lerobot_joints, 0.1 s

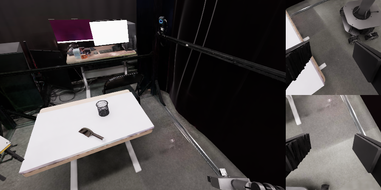R joints 118 -91 -59 -79 12 52 -10, 609 -394 -76, 51 2 -86, 1 -100 -2, 72. L joints 49 33 -90 -50 -99 98 110, 549 581 155, -12 -63 -76, -98 20 0, 72. Base. Camera 251 4 743, 82 1 -57, 1 -100 -1
{"right_j1.pos": 117.6, "right_j2.pos": -90.5, "right_j3.pos": -59.1, "right_j4.pos": -78.5, "right_j5.pos": 11.5, "right_j6.pos": 52.1, "right_j7.pos": -9.7, "right_grip.pos": 100, "left_j1.pos": 49.2, "left_j2.pos": 33.2, "left_j3.pos": -89.7, "left_j4.pos": -49.5, "left_j5.pos": -99.3, "left_j6.pos": 98.3, "left_j7.pos": 110.0, "left_grip.pos": 100, "forward.pos": 0.0, "left.pos": 0.0, "turn_left.pos": 0.0}

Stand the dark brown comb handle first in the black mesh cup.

{"right_j1.pos": 117.6, "right_j2.pos": -90.5, "right_j3.pos": -59.1, "right_j4.pos": -78.5, "right_j5.pos": 11.5, "right_j6.pos": 52.1, "right_j7.pos": -9.7, "right_grip.pos": 100, "left_j1.pos": 49.2, "left_j2.pos": 33.2, "left_j3.pos": -89.8, "left_j4.pos": -49.5, "left_j5.pos": -99.3, "left_j6.pos": 98.3, "left_j7.pos": 110.0, "left_grip.pos": 100, "forward.pos": 9.8, "left.pos": 1.4, "turn_left.pos": -1.0}
